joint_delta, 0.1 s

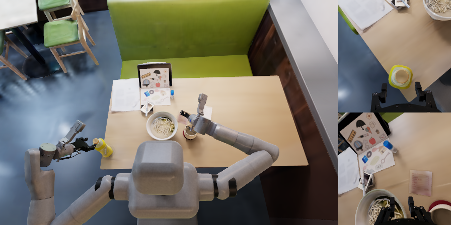R joints 63 57 -72 -127 134 -3 -62, 448 -121 196, 65 26 -72, -17 -87 -46, 27. L joints 78 49 -96 -127 -38 52 -71, 246 404 255, 48 -32 -82, -57 -82 -1, 56. Camera -88 -23 1238, 46 0 -89, -1 -100 0

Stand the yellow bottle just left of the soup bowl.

R500500500500500500500501 L481516558490490501553501
